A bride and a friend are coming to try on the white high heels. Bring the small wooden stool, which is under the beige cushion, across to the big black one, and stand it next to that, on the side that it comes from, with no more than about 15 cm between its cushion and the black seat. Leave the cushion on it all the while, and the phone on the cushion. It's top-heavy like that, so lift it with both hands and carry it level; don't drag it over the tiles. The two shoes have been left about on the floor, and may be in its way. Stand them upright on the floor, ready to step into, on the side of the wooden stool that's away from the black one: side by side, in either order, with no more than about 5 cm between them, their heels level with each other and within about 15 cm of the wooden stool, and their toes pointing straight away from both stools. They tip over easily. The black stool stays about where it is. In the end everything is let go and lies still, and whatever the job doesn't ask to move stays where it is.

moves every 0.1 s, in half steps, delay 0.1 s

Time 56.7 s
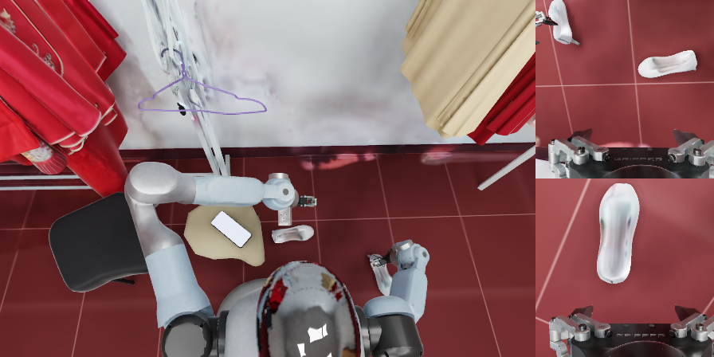C567 R629865301493598518413503451103e599761217 L537780341531593519405529512103e431674318

R542530486502514500500
R544530482502514502500
R521516492500508502500
R516518498500506500500
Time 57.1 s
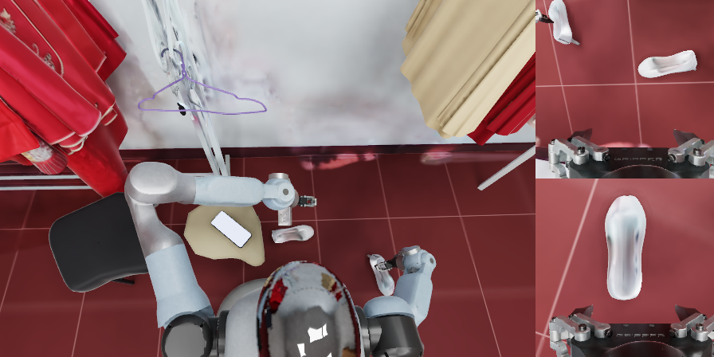C567 R636870298494598519409503458103e599762218 L537780341531593519405529512103e431674318

R516522502502506500500
R515524495502506502500
R510520497
R508514501
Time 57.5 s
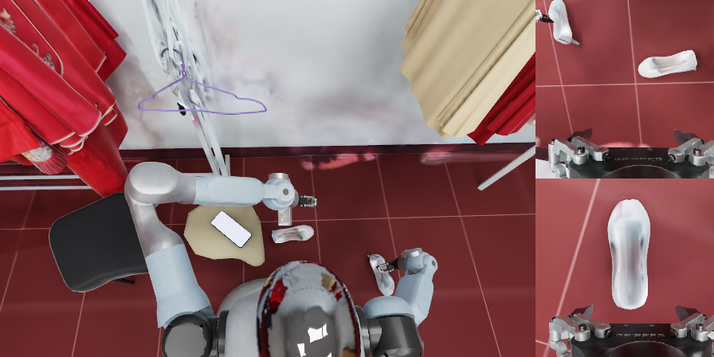C567 R639874297494598519408502461103e600762220 L537780341531593519405529512103e431674318

R506512505
R502512504
R500512504
R498514504
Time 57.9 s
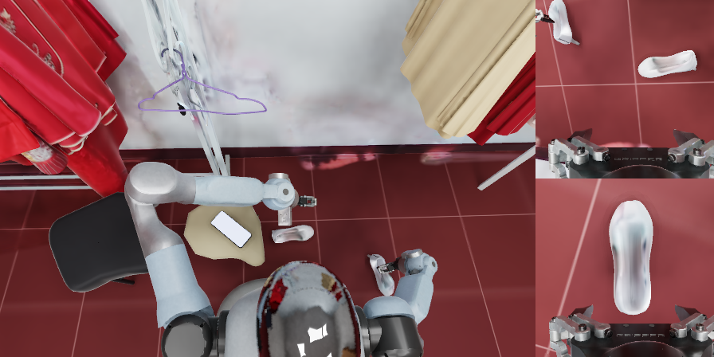C567 R640876297495598519408503461103e600762221 L537780341531593519405529512103e431674318

R497514506
R496508504
R496504504
R497502506
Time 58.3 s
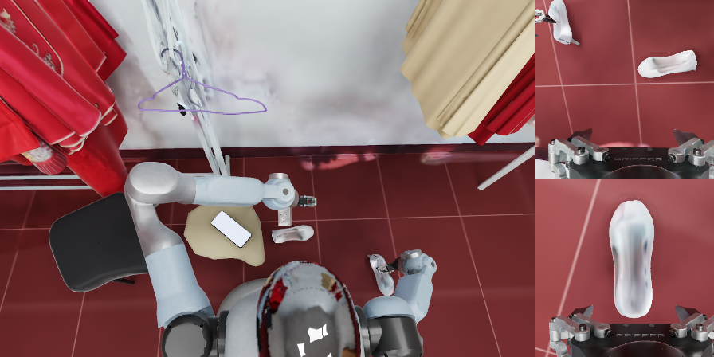C567 R640878297495598519408503461103e600763222 L537780341531593519405529512103e431674318

R497502506
R497500506
R498500504
R498500504
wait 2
